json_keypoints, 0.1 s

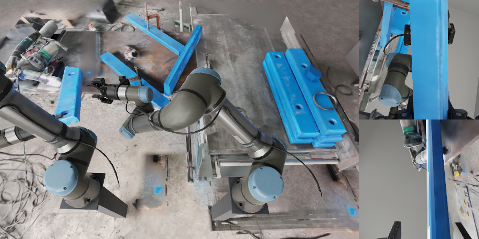R 450 397 174, 21 96 -20, -27 -13 -95, 65. L 265 475 188, 40 -91 7, 24 18 95, 35. Camera -188 -46 955, 52 -1 -85, 2 -100 2
{"right": {"points": [424.9, 282.5, 197.9, 461.9, 403.1, 215.0, 438.9, 391.7, 133.9]}, "left": {"points": [216.7, 584.5, 180.1, 271.9, 480.0, 214.4, 258.6, 470.2, 162.1]}}

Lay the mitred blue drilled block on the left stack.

{"right": {"points": [434.1, 321.5, 176.7, 470.7, 442.2, 193.8, 447.6, 430.7, 112.6]}, "left": {"points": [216.5, 584.5, 180.1, 267.5, 476.9, 197.8, 262.6, 473.3, 178.6]}}
